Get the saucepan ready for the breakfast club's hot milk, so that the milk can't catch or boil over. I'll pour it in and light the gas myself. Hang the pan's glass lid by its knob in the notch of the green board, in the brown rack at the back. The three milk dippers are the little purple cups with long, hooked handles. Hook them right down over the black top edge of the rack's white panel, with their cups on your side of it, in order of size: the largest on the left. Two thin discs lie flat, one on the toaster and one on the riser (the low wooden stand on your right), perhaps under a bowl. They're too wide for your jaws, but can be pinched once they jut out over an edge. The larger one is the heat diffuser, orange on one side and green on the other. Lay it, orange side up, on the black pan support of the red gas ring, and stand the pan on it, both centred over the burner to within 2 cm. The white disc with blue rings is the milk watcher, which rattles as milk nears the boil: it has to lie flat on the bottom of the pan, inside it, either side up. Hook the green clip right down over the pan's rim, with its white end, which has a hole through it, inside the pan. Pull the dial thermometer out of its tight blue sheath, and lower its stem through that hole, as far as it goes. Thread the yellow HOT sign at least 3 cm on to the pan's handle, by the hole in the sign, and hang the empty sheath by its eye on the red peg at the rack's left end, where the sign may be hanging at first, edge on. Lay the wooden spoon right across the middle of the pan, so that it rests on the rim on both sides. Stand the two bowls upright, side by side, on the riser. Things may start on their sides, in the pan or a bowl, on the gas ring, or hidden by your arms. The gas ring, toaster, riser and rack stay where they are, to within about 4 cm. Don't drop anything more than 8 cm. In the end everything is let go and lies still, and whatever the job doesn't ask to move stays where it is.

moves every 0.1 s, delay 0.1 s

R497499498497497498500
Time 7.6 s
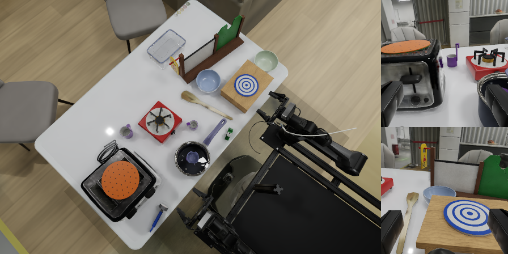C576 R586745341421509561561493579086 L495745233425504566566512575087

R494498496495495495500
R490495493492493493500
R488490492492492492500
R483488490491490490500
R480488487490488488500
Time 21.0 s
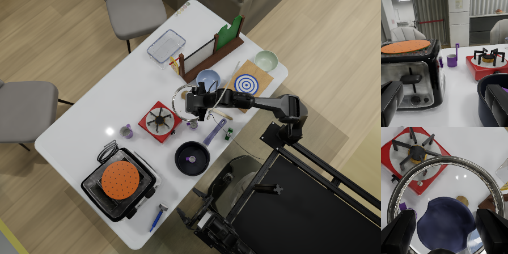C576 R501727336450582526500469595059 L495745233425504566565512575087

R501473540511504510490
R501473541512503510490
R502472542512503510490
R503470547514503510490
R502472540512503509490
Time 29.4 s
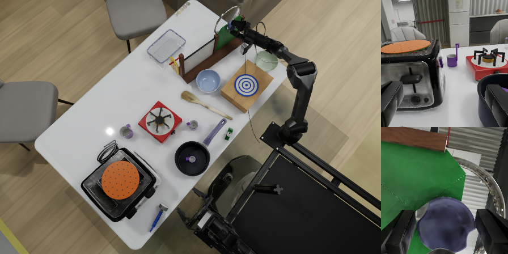C576 R553742439415503553488402487059 L495745233425504566565512575087

R498509498
R498508498
R498507498
R499507499
R499507499
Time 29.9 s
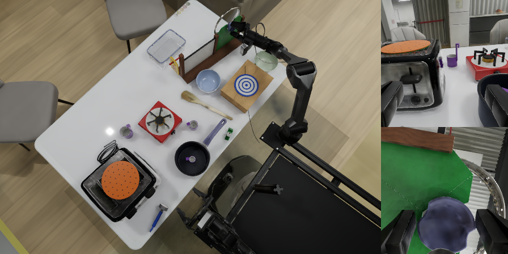C576 R553744439415504553487402488059 L495745233425504566565512575087

R499506499
R499505499499499500490
R499504500
R500505500
R500505500499500500490
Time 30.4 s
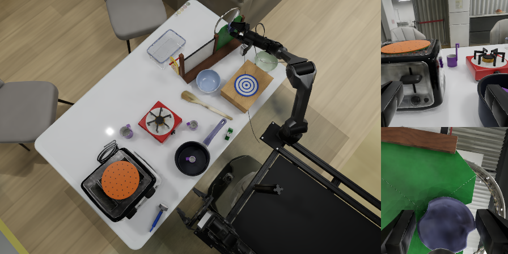C576 R553745440415505553487401488059 L495745233425504566565512575087

R500503500
R500502500
R500502500
R500502500
hold
R500502500
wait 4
R500501500500500500520
R500501500500500500520
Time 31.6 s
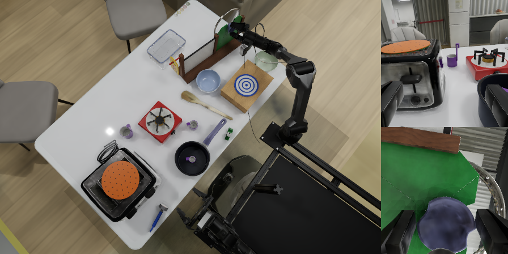C576 R553746440415505553487401489061 L495745233425504566565512575087

R500500500500500500518
R500504500
R501506500
R501505500
R501505500
R509516496497501495500
R518527491495501493500
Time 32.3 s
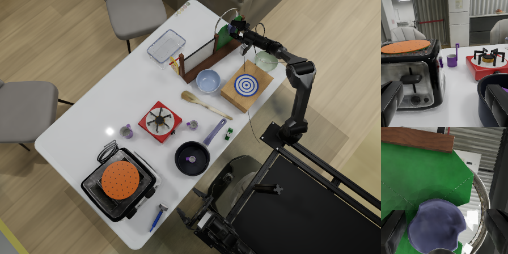C576 R553744440415503553489401488079 L495745233425504566565512575087

R525526487496500493500
R528518485497500495500
R519501478501499495500
R508488471504499494500
R491485467503502490500
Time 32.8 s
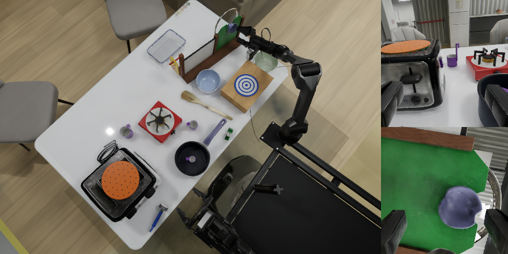C576 R562749434417511554482402492079 L495745233425504566565512575087

R479489466500506487500
R477498473497507488500
R474505475492509491500
R474511476488510493500
R476514478487510494500
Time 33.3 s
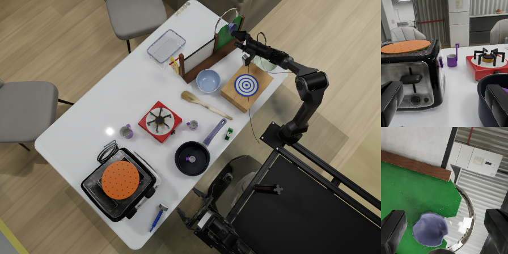C576 R554741422423521560468406492079 L495745233425504566565512575087

R475516476485510496500
R472517473483510497500
R479517479485508498500
R478517477483508499500
R477518474481508499500
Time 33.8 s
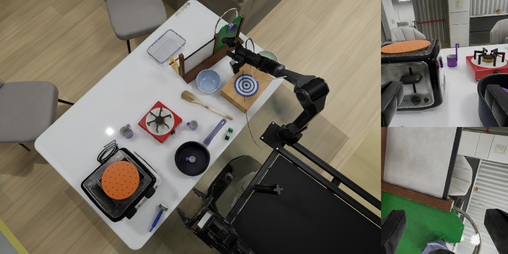C576 R543743412432534564465407512079 L495745233425504566565512575087

R482516479485506499500
R480513476485505499500
R478512474484505500500
R475513468480505500500
R474514464479505500500
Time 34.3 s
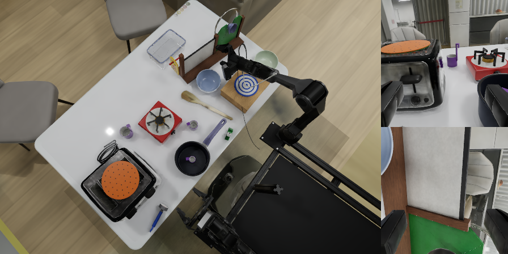C576 R534747400438549561470413540079 L495745233425504566565512575087

R476515463478504499500
R478516462478503497500
R485513474485500496500
R486514473486499496500
R486517470485499495500
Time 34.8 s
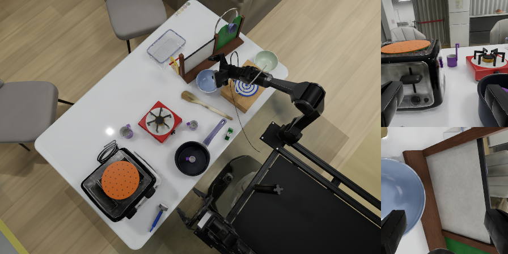C576 R527750387440563550476426563079 L495745233425504566565512575087

R488517474488499495500
R488519470486498494500
R488523467484498493500
R490523472486498493500
R491525469486496491500
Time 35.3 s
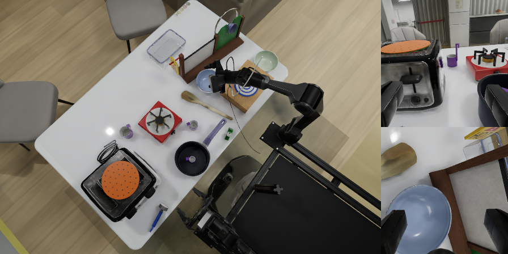C576 R522752374441573535475443578079 L495745233425504566565512575087

R491527465485495490500
R493526467486495490500
R495527465486494489500
R496529462485492489500
R497528464486492489500
